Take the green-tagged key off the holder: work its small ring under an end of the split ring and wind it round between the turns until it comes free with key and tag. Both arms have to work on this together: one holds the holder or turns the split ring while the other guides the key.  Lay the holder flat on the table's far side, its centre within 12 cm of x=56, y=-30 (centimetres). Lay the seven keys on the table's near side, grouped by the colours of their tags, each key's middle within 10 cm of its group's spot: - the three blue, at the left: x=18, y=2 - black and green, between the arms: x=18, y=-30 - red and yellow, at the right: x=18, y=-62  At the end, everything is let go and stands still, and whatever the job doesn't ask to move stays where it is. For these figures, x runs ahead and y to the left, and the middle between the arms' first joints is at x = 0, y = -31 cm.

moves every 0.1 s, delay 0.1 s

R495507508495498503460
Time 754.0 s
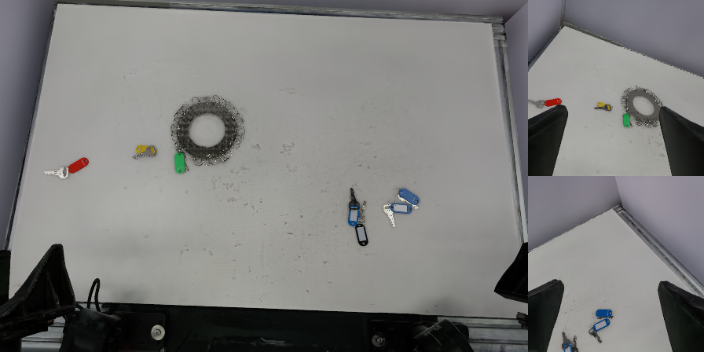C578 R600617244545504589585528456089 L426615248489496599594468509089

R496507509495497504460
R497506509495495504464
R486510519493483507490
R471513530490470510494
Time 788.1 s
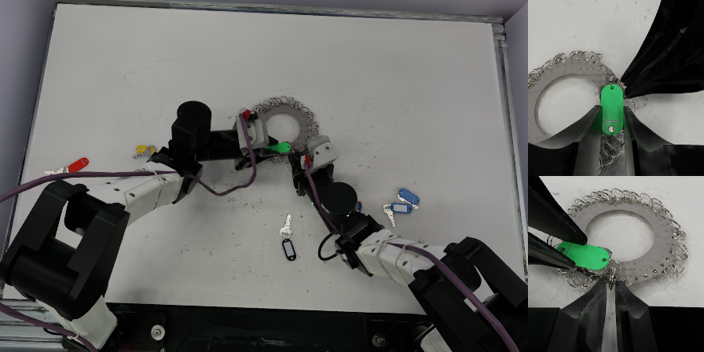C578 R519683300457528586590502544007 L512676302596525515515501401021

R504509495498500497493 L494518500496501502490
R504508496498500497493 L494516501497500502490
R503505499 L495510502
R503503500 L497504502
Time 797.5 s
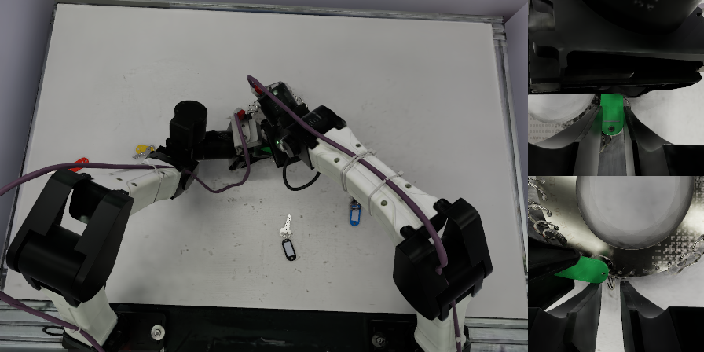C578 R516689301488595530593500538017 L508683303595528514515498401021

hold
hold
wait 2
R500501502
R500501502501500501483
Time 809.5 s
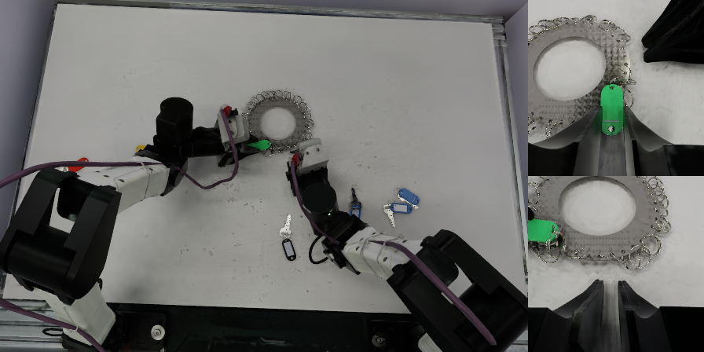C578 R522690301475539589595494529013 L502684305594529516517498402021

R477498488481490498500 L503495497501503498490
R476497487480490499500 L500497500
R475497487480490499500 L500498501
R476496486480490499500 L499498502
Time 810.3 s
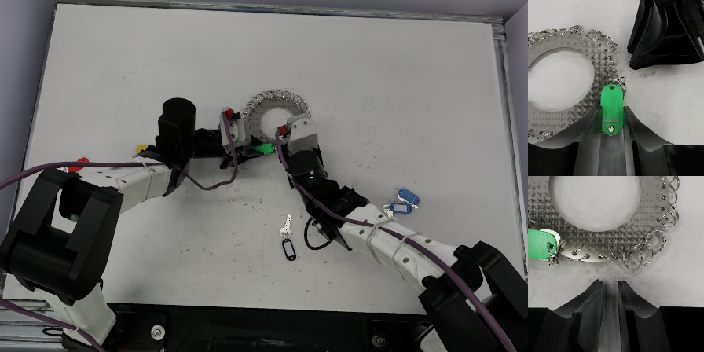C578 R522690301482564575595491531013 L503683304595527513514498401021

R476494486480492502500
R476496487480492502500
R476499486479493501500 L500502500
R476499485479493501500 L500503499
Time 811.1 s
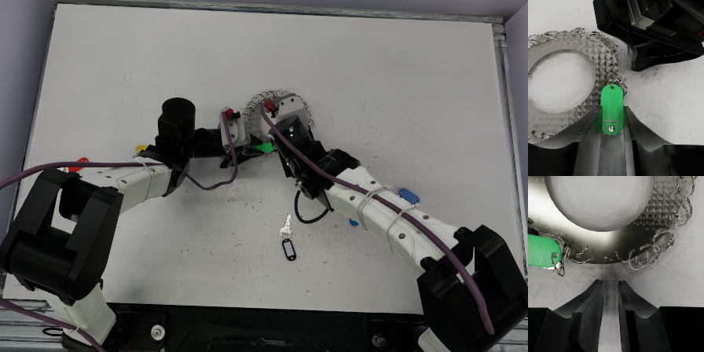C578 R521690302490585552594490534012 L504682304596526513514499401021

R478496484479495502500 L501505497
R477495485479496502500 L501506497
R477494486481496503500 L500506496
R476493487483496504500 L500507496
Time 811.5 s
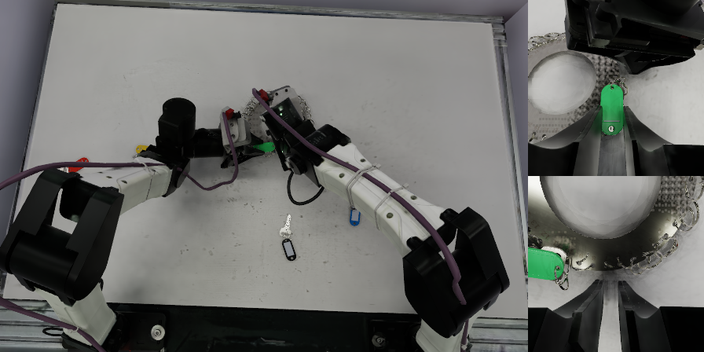C578 R520690303494591541593490535012 L504682304596526514514500401021

R477493487486496506500 L500507496
R476492489489496507500 L500508496
R476492489492497508500 L500508495
R475491490494497509500 L499508495
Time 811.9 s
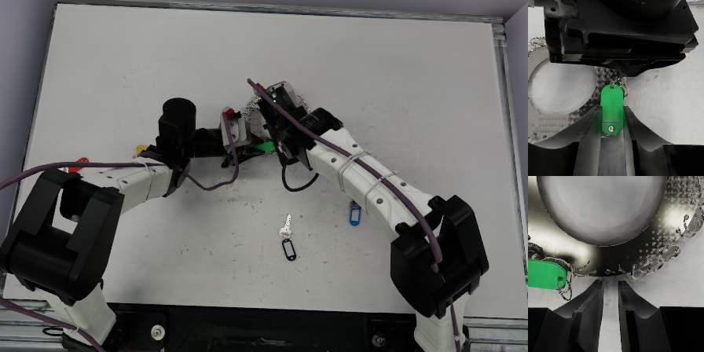C578 R520691303497594533593490535012 L504682305596526514514500401021

R475491490495497509500 L499507496
R475490491495496509500 L498505497
R474490491495496510500 L499503498
R474490492495496510500 L499501499
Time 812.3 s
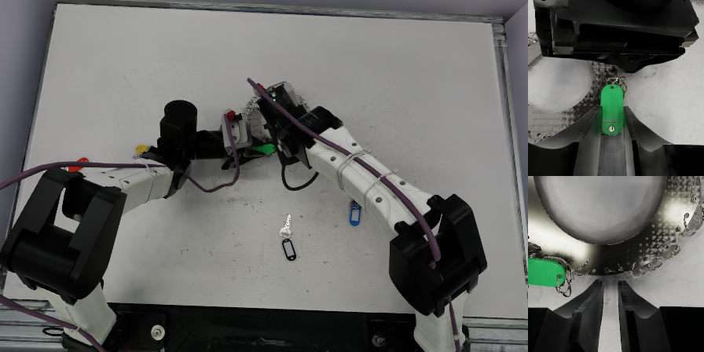C578 R520691303497594533593490535012 L504684304595527514515499401021

R474491491495496510500
R477492492496497509500
R483495491496498507500
R487499490496498505500
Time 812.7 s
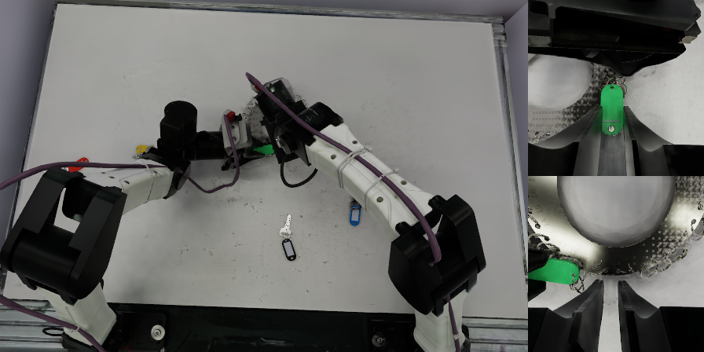C578 R517689303492595532593495536012 L504684304595527514515498401021

R491499493498498503500
R494499496
R497499500
hold
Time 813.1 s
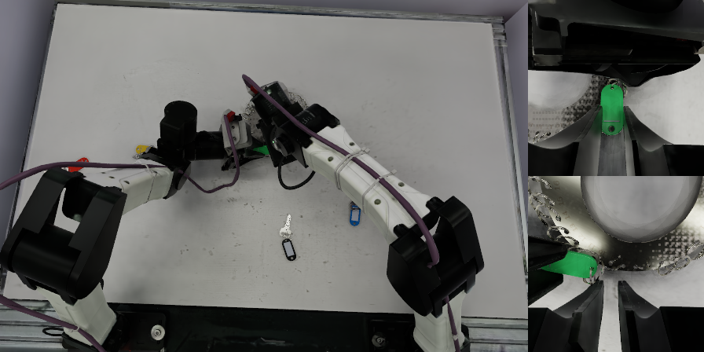C578 R514689301489595529593500538012 L504684304595527514515498401021

R501499502
R501499502
R501499502
R500499502
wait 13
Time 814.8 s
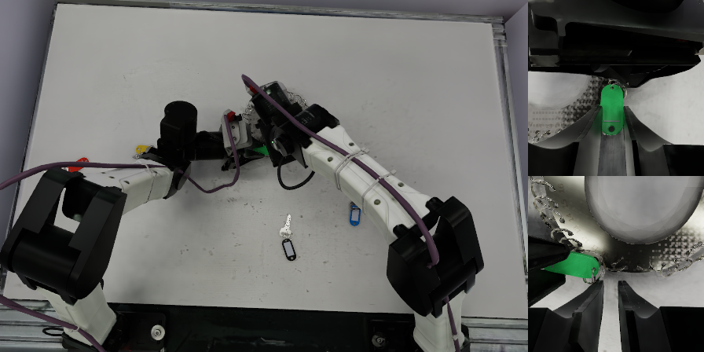C578 R513689301488595529593500538012 L504684303595527514515498401021

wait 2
R501500499501502500505 L498500500
R501500498502504500505 L496500501
R501499495502506501500 L495499502500502499490
R499497493503507502500 L496497502501504498490
R497492491504507503500 L497494502501506497490
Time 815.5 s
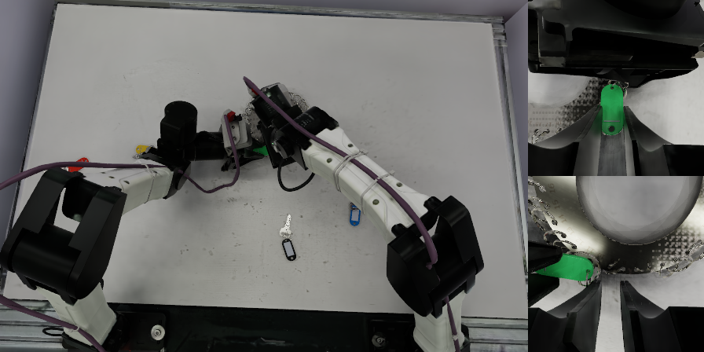C578 R514691301490595530594499535017 L504685303595528513515497401021

R496488491505507503500 L499490503502508496490
R496487492505508503500 L503487502502509496490
R496489494505508502500 L505488500502509496490
R498493495503507501500 L504492499501508497490
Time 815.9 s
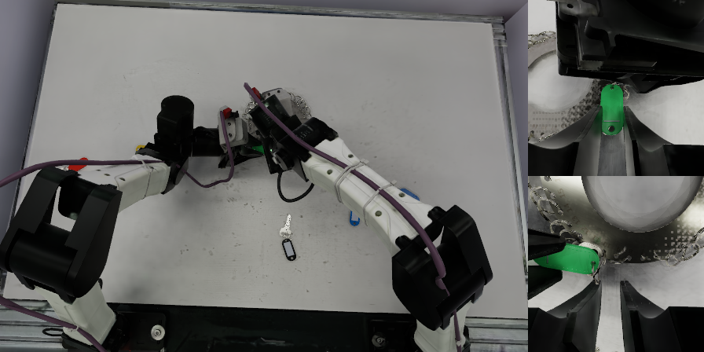C578 R513689298490593535596499528017 L504682304597525508509498400021

R499495496503507501500 L504494498501508497490
R499495496503507501500 L506494498501508497490
R500495496502506501500 L505495499501506497490
R500494497502504501500 L505497498501507497490
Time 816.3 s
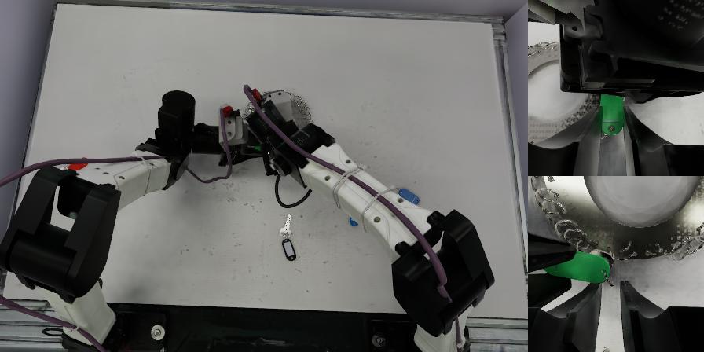C578 R512689297492593537597499523017 L505680303597523503504498400021

R501493498 L506498498501508497490
R502494498 L506498499501507497490
R503494498 L506498499501505498490
R503495498 L504499499500504498490
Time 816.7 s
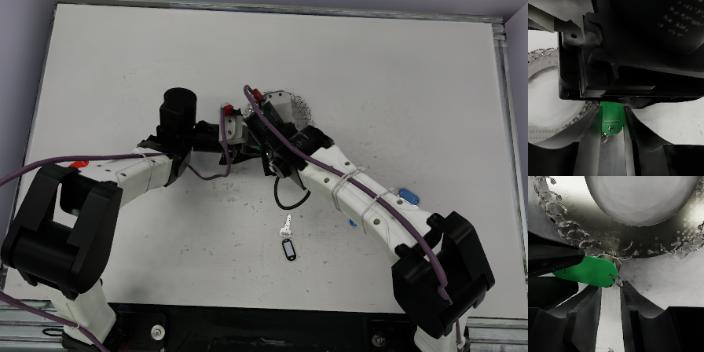C578 R511689297492592538598500521017 L505680303598521500500497400021

R502495498 L503499500501503498490
R501497499 L502499501501503498490
L502499501501503499490
R501502498 L502498501
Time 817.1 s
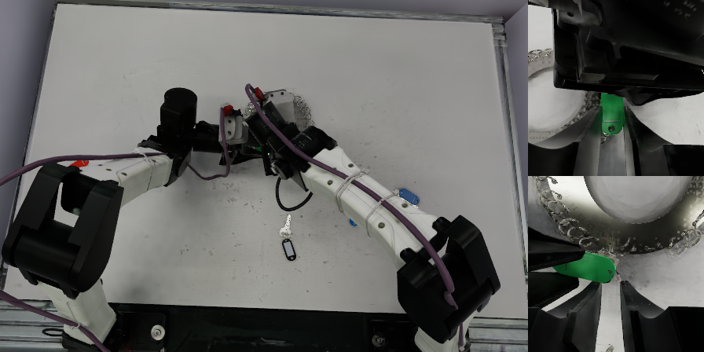C578 R512687297492592539598500521017 L505680302598521499499497400021

R501502498 L501497501
R501502498
hold
hold
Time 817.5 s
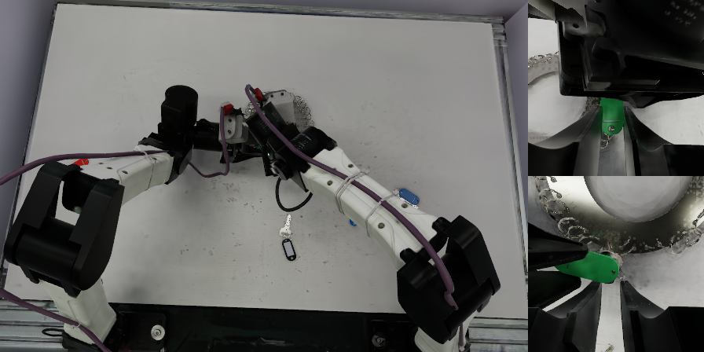C578 R512687297492592539598500521017 L506679302598520497497498400021

hold
hold
hold
hold
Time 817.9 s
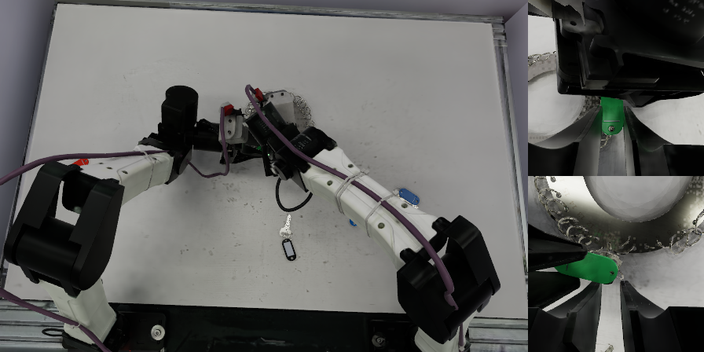C578 R512687297492592539598500521017 L506679302598520497497498400021

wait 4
R500500501 L499500502
R499500502 L497500502
R498500504 L497500504
R498500505499500499500 L497501504
R497500508 L496501506
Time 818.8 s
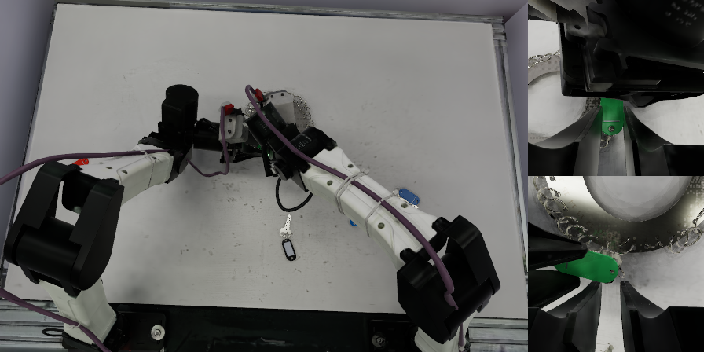C578 R512687296492592539598500521017 L506679303598520497497499400021

R495499511499500500500 L494503506
R495502512 L493504506
R497506511497500499500 L492506505
R499509510496500498500 L493506504
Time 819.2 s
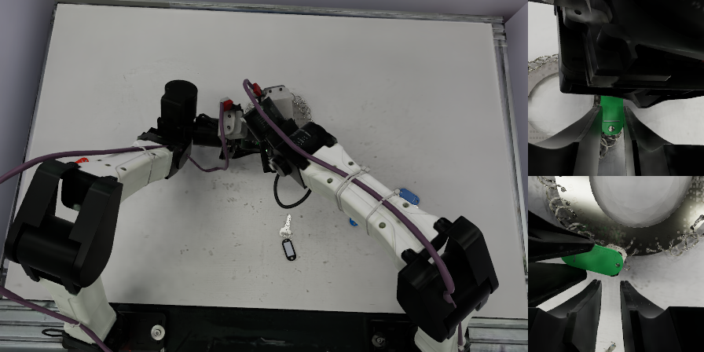C578 R510685299491591540598500521017 L505679305598520497497499400021

R499508511496500498500 L493506504
R499507510497499499500 L494505504
R500507510497499499500 L494505504
R500507509497499499500 L495504502
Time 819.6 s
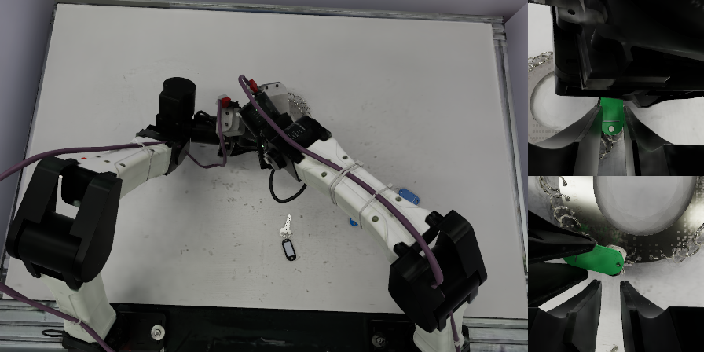C578 R509685300492592538598500521017 L504679307598521497497499400021

R500508510496499499500 L496504501
R500508507497499499500 L497503500
R501508505497499499500 L497503500
R501508504497499499500 L497503500
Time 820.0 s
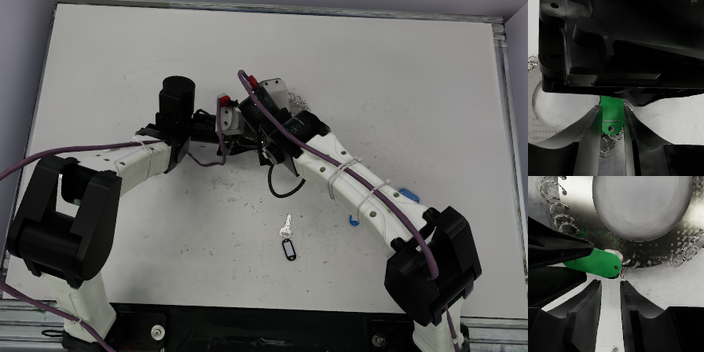C578 R509685301493592538598499520017 L504680307598521497497499400021

R501508504497499500500 L497503500
R500508505 L497503500
R500507504 L498502500
R500505503
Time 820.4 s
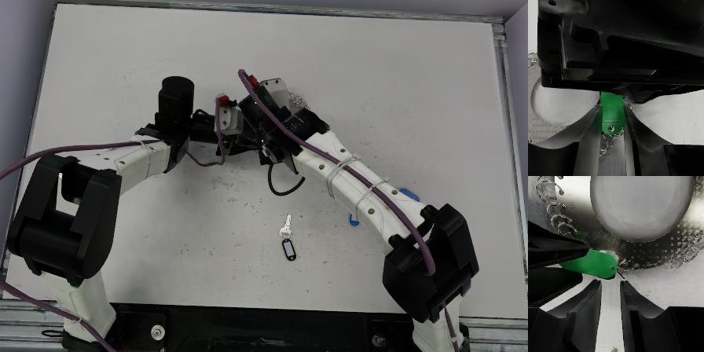C578 R510686302493593536598499520017 L503680307598520497497498400021

hold
hold
hold
hold
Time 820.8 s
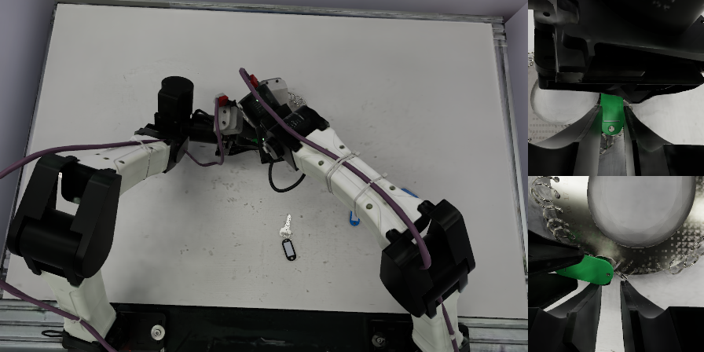C578 R510687302493593535598500521017 L503680307598520497497498400021

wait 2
R501499498505500501500
R502499496510500502500
R504499495516500504513 L501499498
R503491498522500505513 L502498497
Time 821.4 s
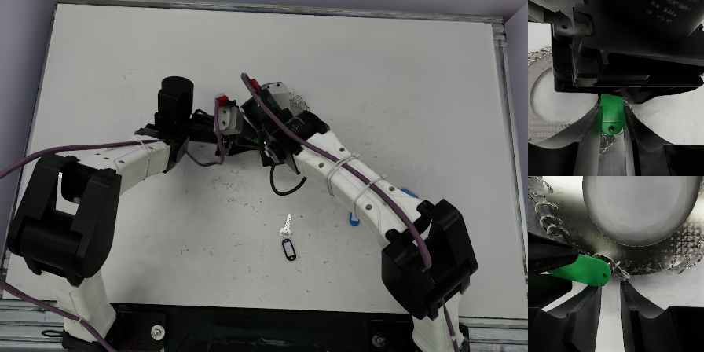C578 R513692299494593535598498521020 L503681307598520497497498400021

R496481506527500508509 L503497495
R492481509529500509500 L505497493
R492483511528500509500 L506496492
R493483512527501509500 L506496491
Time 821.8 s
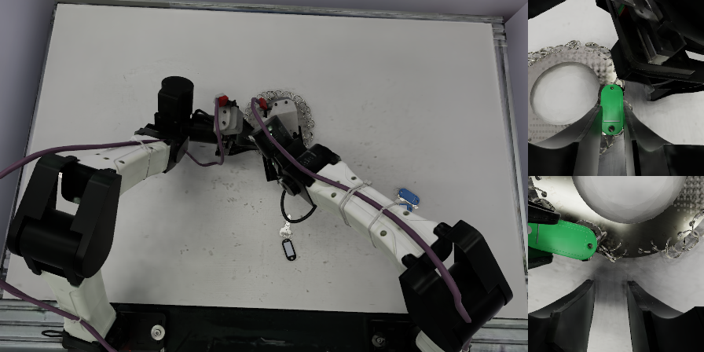C578 R514691297491586549598498522029 L503680307598520497497498400021

R492482513524501508500 L506496489
R492482512520501507500 L507497488
R493483511516501505500 L507495489
R495483508512501504500 L506494491
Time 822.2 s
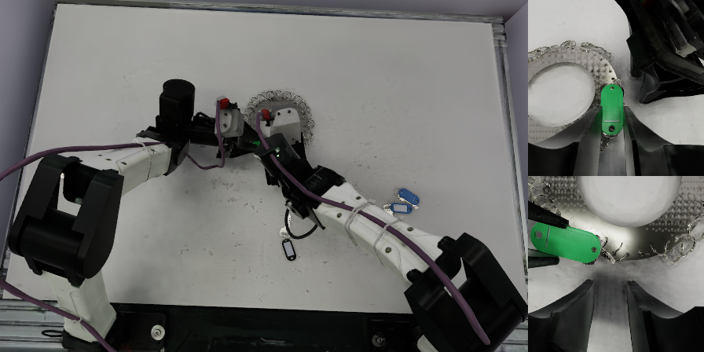C578 R513691299487576563598499522029 L504681305598520496496497400021

R496484506509501503500 L505493493
R497485504508501503500 L504493494
R497486502507501503500 L503492496
R498487501506501502500 L503492496
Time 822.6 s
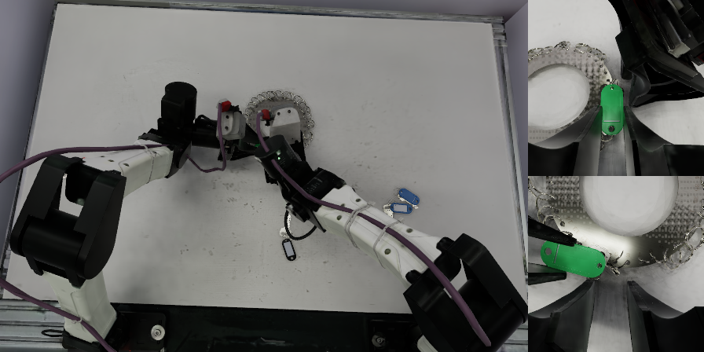C578 R513690300486573567598499521029 L505682304598520495496497400021

R497490502504501502500 L503492496
R499496502 L503492496
R501502500 L503491497
R502504498 L502491501
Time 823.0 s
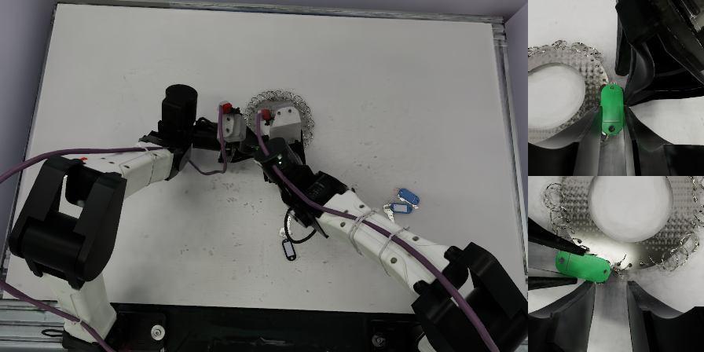C578 R511686301485570570598500521029 L505682303598520496496496400021

R502504499 L501493501
R501503499
R501503499 L499503500
R501503499 L499503499
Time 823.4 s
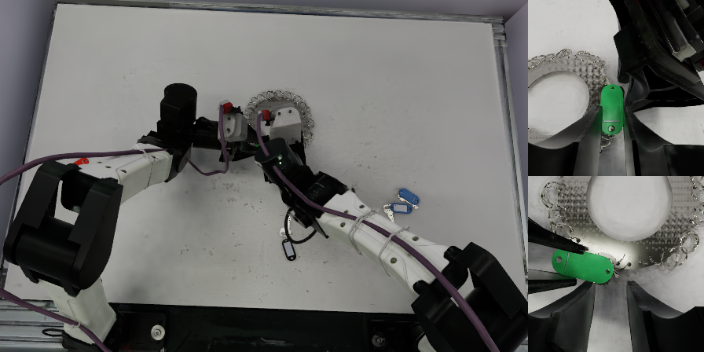C578 R512686300485570570598499521029 L506679303598520497497499400021

R501503499 L499503500
R501503499 L499503500
R501503499 L500502500
R501503499 L500502500
R501502499 L500502500
R501502499 L500502500
R501502499 L500502500
R501502499 L500502500
R502502499501494500500
R503501499503488501500 L499502500
R503500500503481501494
R499491505504476503494
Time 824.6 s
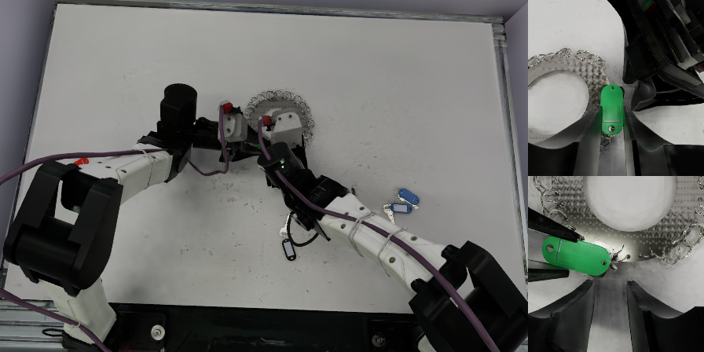C578 R513690298484572568597498525028 L506679303598520497498499400021

R494484509505473504493 L499502501
R492485508505471504500 L499502501
R488485507505473504500 L499501502
R486485507505476504500 L499501503
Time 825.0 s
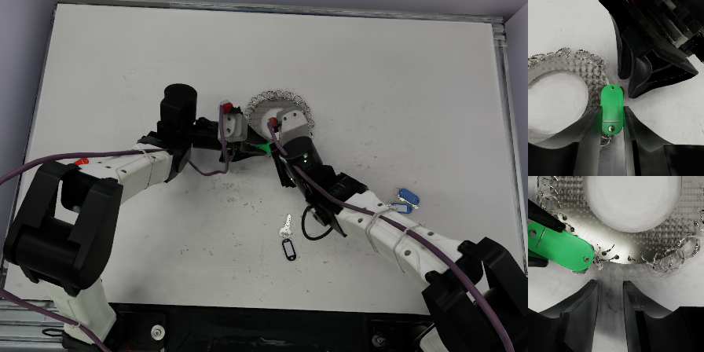C578 R517691300469572562589500545022 L505679303598520497498498400021

R484485507505482503500 L500501504
R484486507505487503500 L500500505
R485486509505491503500 L501500505
R485486512505494503500 L501499505
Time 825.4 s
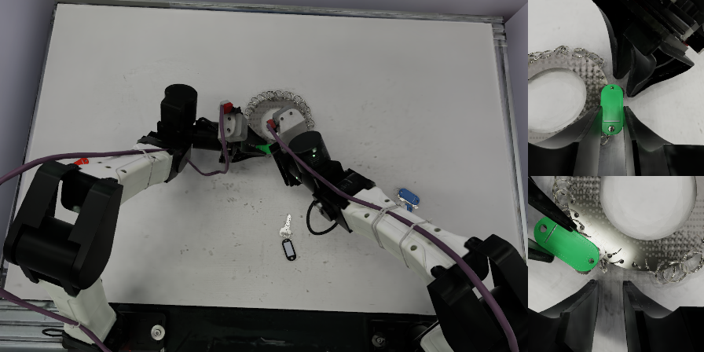C578 R515691300462572558584500555022 L505679303598521497498497400021

R486485513505495503500 L501499505
R486486513505496503500 L501500505
R488489511504496503500 L501500505
R489491509503496503500 L501500504
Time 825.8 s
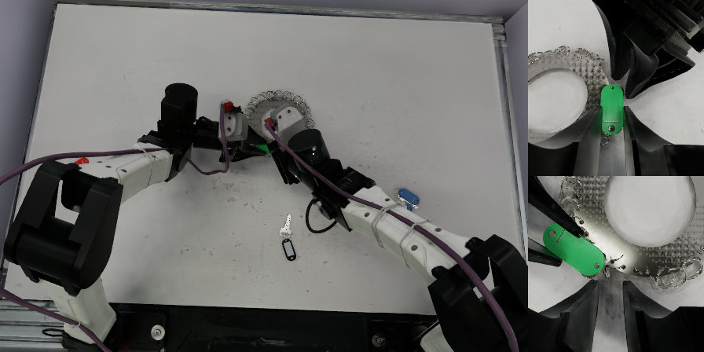C578 R515689301461571559583500556022 L506679304598521497497497400021

R489491509503496503500
R490491509503496502500
R491492509503497502500
R494495506502498501500
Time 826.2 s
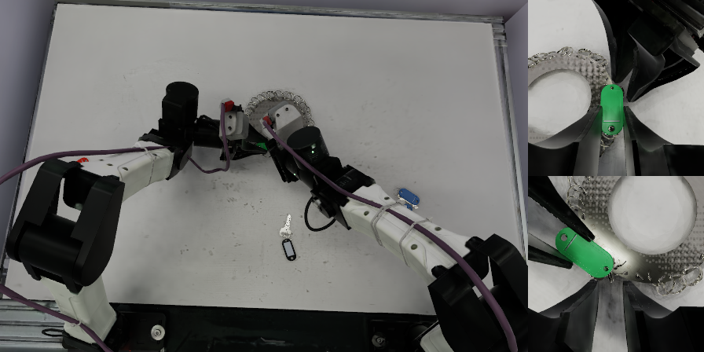C578 R513688302459569559582500557022 L506680304598521497497498400021

R498499502
hold
hold
hold
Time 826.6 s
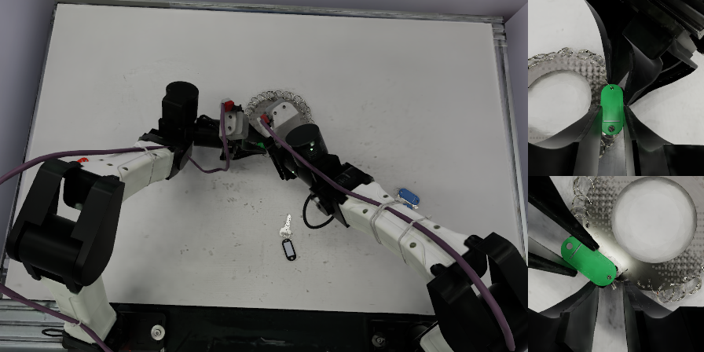C578 R512687303457569559581500559022 L506680304598521497497498400021

hold
R499499501501500501493
R499499501501500501493 L499500501
R498499502500501500492
R499499502 L499501501
R498499502
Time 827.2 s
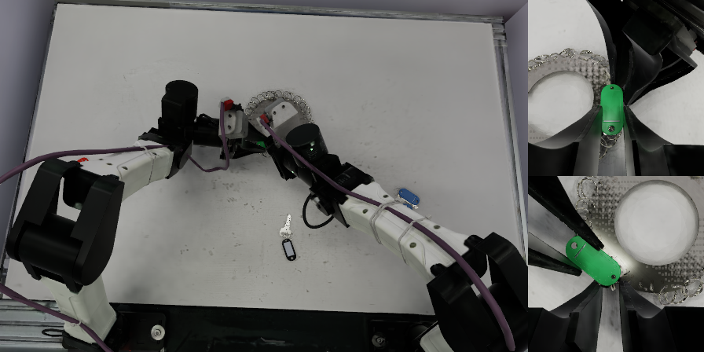C578 R511687303456568559580501560013 L506679305598520497497499400021

R499499503
R499498502500501500487 L500501498
R500499501500501499487 L500501497
R501499502500502499493 L501501497
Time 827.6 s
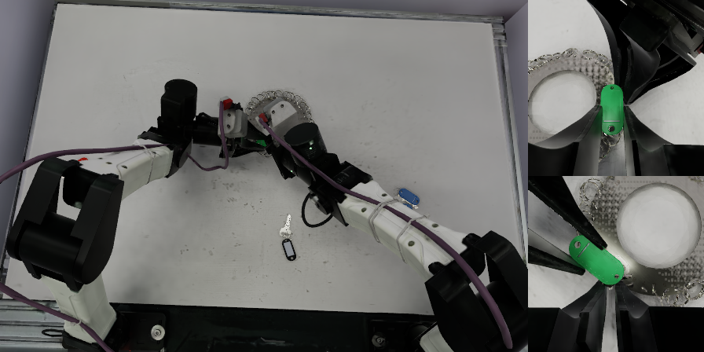C578 R510687303455568558580501560006 L505679306598520497497500400021

R501499501500502499494 L501501497
R501499501500502499494 L501501497
R501499502500502499494 L501501497
R501499501 L500501497
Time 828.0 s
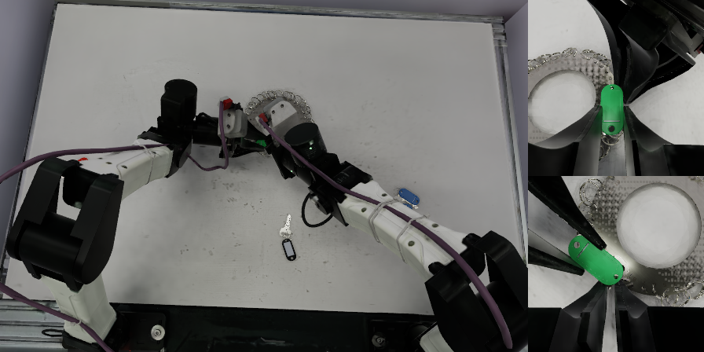C578 R510687303456568558580501560006 L505679306598520497497500400021

R501499501 L500501498
R501499501 L500501498
R501499502 L500501498
R501499502
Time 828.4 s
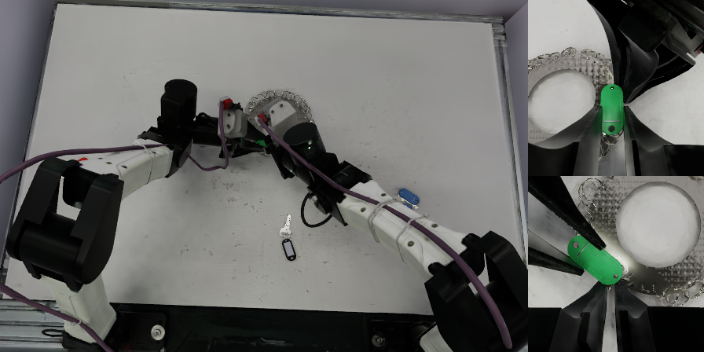C578 R511687303457568559580500560006 L505679306598520497497499400021

hold
hold
hold
hold
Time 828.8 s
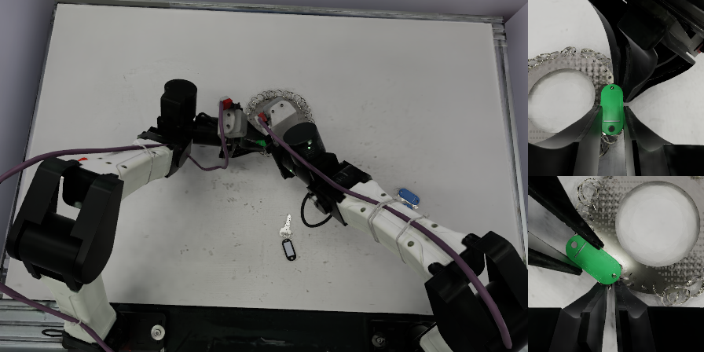C578 R511687303457569559581500559006 L505679306598520497497499400021

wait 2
R499499500500504500494 L499499500
R499499500500508500494 L498499500
R500499500501512500494 L497499501
R498500498500514501494 L496498503
R497500498500515501494 L495497504
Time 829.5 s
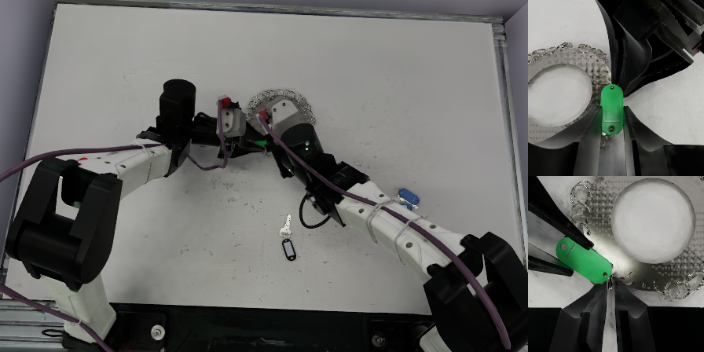C578 R512687304463568563585499552006 L505680305598521497497496400021

R496501497500515501494 L495497507503500499490
R496501496499515501494 L496497508504500499490
R497502494499514501494 L496497510505500499490
R498503493498515501494 L497499509506500499490
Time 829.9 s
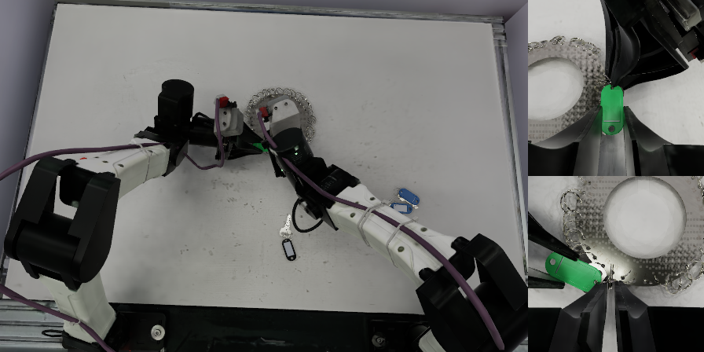C578 R511686305474567569593499537006 L503680304598521496497493400021

R499504493498515500494 L497500509506500499490
R500504493498511500494 L497501510506500499490
R501504493498507500494 L497501510507500500490
R502504494498503500494 L498500509507500500490
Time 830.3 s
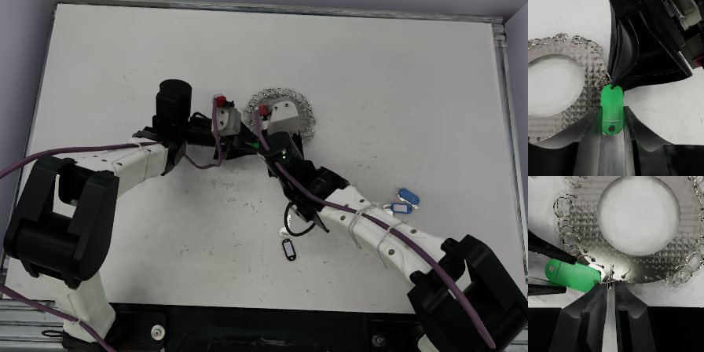C578 R510686305481567572596500526006 L502681304598520496497492400021

R502504494 L499498510507500500490
R502504495 L499498510506500500490
R502503495 L499498510506499500490
R502503495 L499498510506499500490
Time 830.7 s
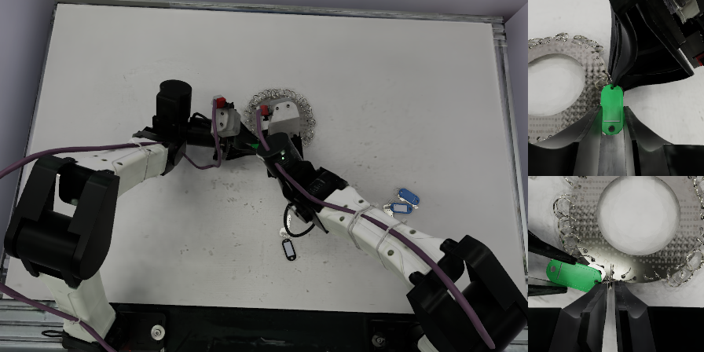C578 R510686304481567572597501524006 L502681304598520495496493400021

R502503495 L499498510506499500490
R502503495 L499497510505499500490
R502503496 L499497508504499500490
R501503496 L499497505503499500490
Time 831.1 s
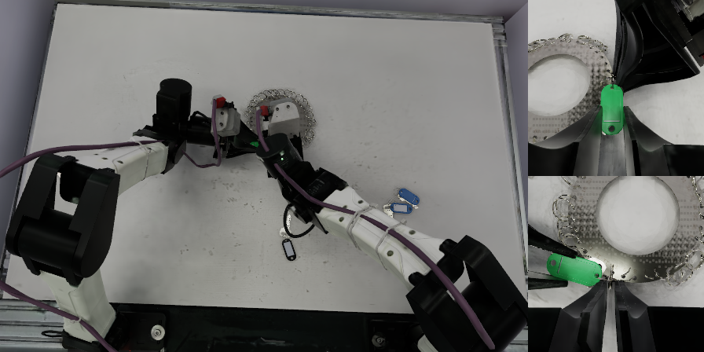C578 R510686304483567572597500524006 L502681306598520496496496400021

R501502496 L500499503
R500502497
R500502497
R500502497
R500501497
R500502497
R500502498
